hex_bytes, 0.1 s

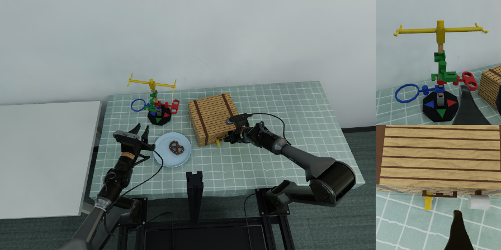R 185 851 436, -17 85 49, 96 2 29, 39. L -189 722 401, 25 14 96, 96 5 -26, 29. Camera 981, -2 87 50, 100 2 0

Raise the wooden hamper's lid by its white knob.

7FE8047FF800800800982800800800800800800B22
